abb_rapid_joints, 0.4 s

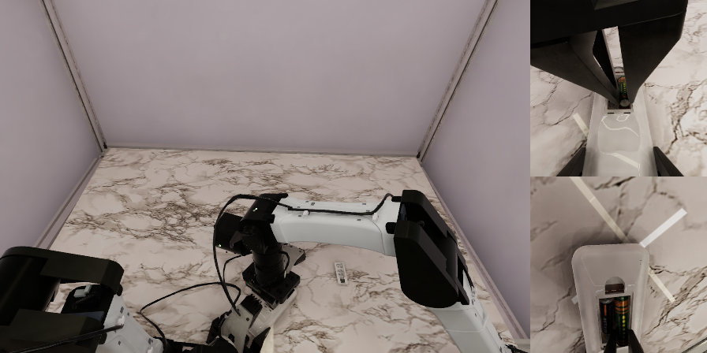R joints 65 133 110 -76 -3 104, 168 -27 36, -11 -12 -99, -62 -77 17, 9. L joints -89 117 34 50 -44 -24, 130 9 14, 71 -59 -38, -64 -77 0, 51. Camera -148 15 663, 76 -2 -65, 0 -100 4
T_ROB_R: MoveAbsJ [65.0,132.6,109.7,-76.3,-2.8,103.5], vmax, fine, tool0;
T_ROB_R: g_MoveTo 9.4;
T_ROB_L: MoveAbsJ [-89.0,116.6,34.2,50.1,-43.6,-24.1], vmax, fine, tool0;
T_ROB_L: g_MoveTo 50.8;

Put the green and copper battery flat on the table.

T_ROB_R: MoveAbsJ [64.8,132.0,116.4,-84.0,-3.1,103.8], vmax, fine, tool0;
T_ROB_R: g_MoveTo 3.7;
T_ROB_L: MoveAbsJ [-89.2,116.5,33.3,48.6,-43.3,-23.8], vmax, fine, tool0;
T_ROB_L: g_MoveTo 28.4;
